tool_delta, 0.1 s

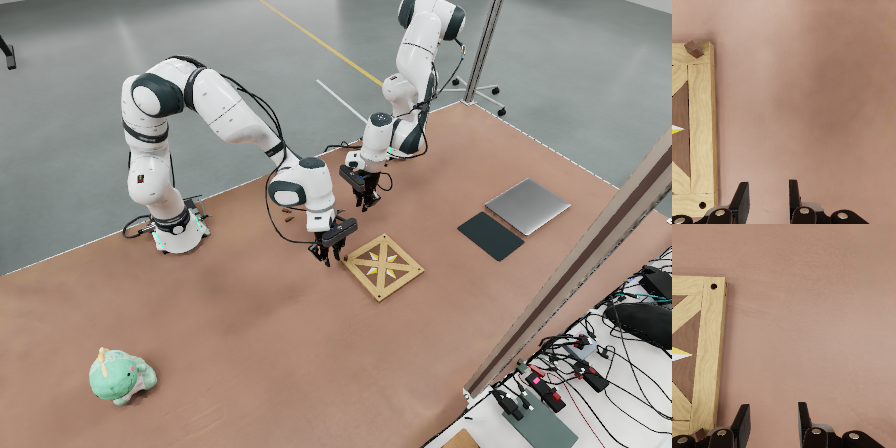R -7 968 709, 16 96 -22, -77 -2 -63, 38. L 102 970 957, -12 99 -11, -58 2 81, 31. Camera 1104, 0 75 67, 100 -1 0

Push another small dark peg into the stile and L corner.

R497520492510498471501 L534527516498490501501
